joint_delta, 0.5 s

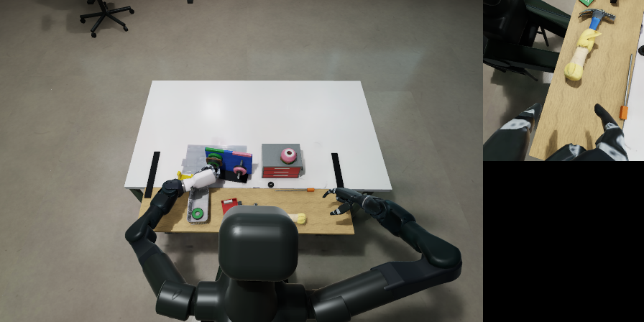R joints -85 -88 104 -10 38 -4 10, 389 -305 179, -17 47 -87, 95 30 -2, 66, tips 8 80 176, 8 162 189, -5 90 119, -23 94 124, -42 95 121. L joints -51 44 -49 30 116 5 50, 588 193 122, 97 -13 -20, -13 -99 0, 36, tips -14 108 165, -14 168 173, 1 110 113, 22 112 112, 38 116 113. Camera -89 12 1257, 53 4 -85, 4 -100 -1

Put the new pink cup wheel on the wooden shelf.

R454545482520504569533507t500501500i500500500l500500500 L537538500401499494448506l500500500
